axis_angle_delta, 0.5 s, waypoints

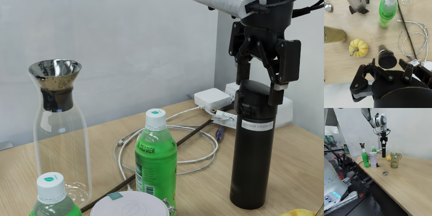R 685 123 209, -3 -1 -100, 19 98 -1, 87. Camera 193 -328 489, 51 75 -42, 83 -56 0

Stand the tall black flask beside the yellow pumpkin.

position: 0.1 -0.2 -1.7; rotation: 0.30 -0.93 -0.22 1.4
